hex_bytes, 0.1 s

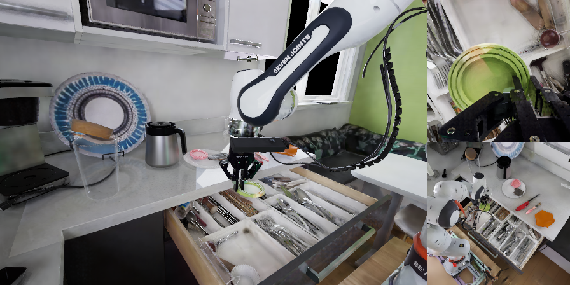R 91 326 577, 0 100 -5, -98 -1 -20, 15. Camera 378, 1 30 95, 100 -4 0

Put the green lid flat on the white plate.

76081D7AD7FA817770FEB
